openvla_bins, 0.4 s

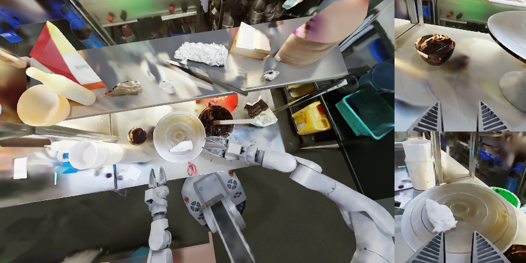R 44 60 671, -83 -16 54, 27 -95 12, 38. L -239 225 791, -24 -69 68, 93 -37 -5, 49. Camera 920, -1 -14 -99

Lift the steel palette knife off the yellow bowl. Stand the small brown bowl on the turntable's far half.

146 128 128 128 110 150 85 95 107 130 131 132 127 106
